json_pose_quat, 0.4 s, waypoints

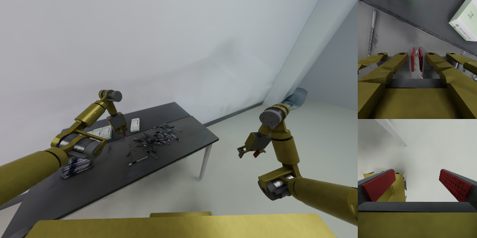R 414 -430 55, 1 -1 -100, 1 -100 1, 83. L 622 435 56, -1 1 -100, 75 -66 -1, 8. Base. Camera 58 -4 637, 80 0 -60, -2 -100 -2
{"right": {"position": [0.414, -0.430, 0.055], "rotation": [0.005, 1.000, 0.004, 0.007], "gripper": 0.083}, "left": {"position": [0.622, 0.435, 0.056], "rotation": [0.007, -0.911, -0.413, 0.000], "gripper": 0.008}, "base": [0.000, 0.000, 0.000]}

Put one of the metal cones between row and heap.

{"left": {"position": [0.608, 0.458, 0.070], "rotation": [0.006, -0.873, -0.488, 0.000], "gripper": 0.003}, "base": [0.000, 0.000, 0.002]}
